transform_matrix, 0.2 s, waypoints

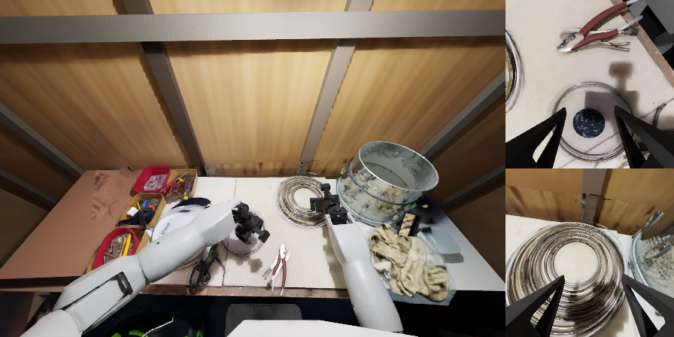R 594 -289 124, 78 -8 -62, 3 -99 17, 89. L 413 61 105, -15 -29 -95, -78 63 -7, 75. Base. Camera 156 62 861, 66 1 -75, 0 -100 -1
right matrix: 0.624 0.035 0.781 0.594 0.151 -0.986 -0.077 -0.289 0.767 0.166 -0.620 0.124; gripper: 0.089
left matrix: -0.611 -0.777 -0.150 0.413 -0.725 0.626 -0.288 0.061 0.318 -0.067 -0.946 0.105; gripper: 0.075
base: 0.000 0.000 0.000

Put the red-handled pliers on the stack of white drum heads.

right matrix: 0.624 0.035 0.781 0.594 0.150 -0.986 -0.077 -0.289 0.767 0.165 -0.620 0.124
left matrix: -0.789 -0.590 -0.172 0.392 -0.560 0.806 -0.191 0.032 0.251 -0.055 -0.966 0.103; gripper: 0.074
base: 0.000 0.001 0.000
